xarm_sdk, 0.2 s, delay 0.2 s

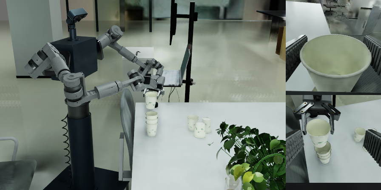R 474 -71 345, 1 87 -49, 100 0 2, 78. L 432 24 261, 10 -96 -26, -99 -13 10, 71. Camera 980 -1613 899, -32 88 -34, 94 34 0
right.set_servo_cartesian([473.8, -70.5, 344.8, 178.0, -60.4, 91.7])
right.set_gripper_position(824)
left.set_servo_cartesian([432.1, 24.3, 261.1, 158.6, -74.0, -61.6])
left.set_gripper_position(752)

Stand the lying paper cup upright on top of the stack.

right.set_servo_cartesian([470.6, -69.8, 343.1, 178.6, -60.4, 91.5])
right.set_gripper_position(845)
left.set_servo_cartesian([424.9, 33.1, 261.0, 171.2, -80.5, -71.5])
left.set_gripper_position(757)
